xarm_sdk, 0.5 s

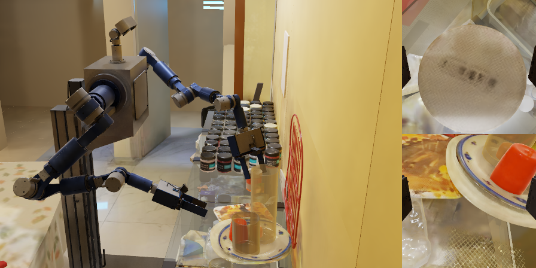R 386 -396 81, 93 0 -38, 11 -96 27, 86. L 569 -78 77, 30 -30 -91, -70 -71 0, 86. Camera 520 -1712 836, -10 93 -34, 99 11 0
right.set_servo_cartesian([385.7, -396.2, 81.3, 144.9, -62.5, 38.4])
right.set_gripper_position(850)
left.set_servo_cartesian([569.4, -78.1, 77.3, 179.8, -25.1, -44.3])
left.set_gripper_position(846)

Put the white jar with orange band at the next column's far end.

right.set_servo_cartesian([385.6, -396.1, 81.3, 145.0, -62.5, 38.3])
left.set_servo_cartesian([569.1, -76.3, 65.9, 179.6, -24.5, -44.2])
left.set_gripper_position(434)
